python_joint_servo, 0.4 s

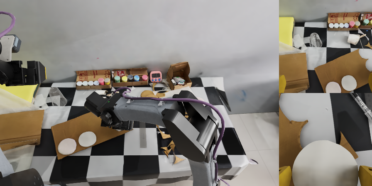R joints 53 111 80 -44 24 60, 301 59 73, 46 -6 -89, -17 -98 -3, 71. L joints 26 78 104 -76 18 19, 299 317 361, 69 -2 -72, -1 -100 1, 93. Camera -110 2 723, 66 -5 -75, -7 -100 0
right.servo_j([0.924, 1.930, 1.394, -0.776, 0.414, 1.051])
right.gripper.move(0.071)
left.servo_j([0.446, 1.355, 1.814, -1.320, 0.318, 0.336])
left.gripper.move(0.093)

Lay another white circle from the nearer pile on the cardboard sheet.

right.servo_j([1.037, 2.161, 1.713, -0.976, 0.486, 1.234])
right.gripper.move(0.060)
